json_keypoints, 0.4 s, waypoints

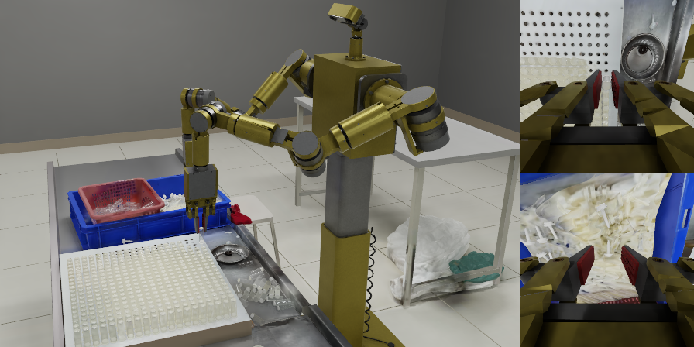R 521 -225 123, 0 1 -100, 10 99 1, 39. L 579 142 149, 0 -15 -99, -100 -2 0, 14. Camera 941 1679 894, -32 -88 -34, -94 34 0
{"right": {"points": [521.0, -225.9, 242.5, 518.3, -254.7, 122.4, 524.3, -195.9, 122.7]}, "left": {"points": [578.8, 160.3, 268.0, 561.6, 142.0, 149.5, 595.5, 142.6, 149.3]}}

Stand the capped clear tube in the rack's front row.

{"right": {"points": [521.0, -225.9, 242.5, 518.2, -255.3, 122.4, 524.4, -195.2, 122.7]}, "left": {"points": [581.1, 166.7, 247.3, 565.7, 148.7, 128.7, 595.6, 148.7, 128.6]}}
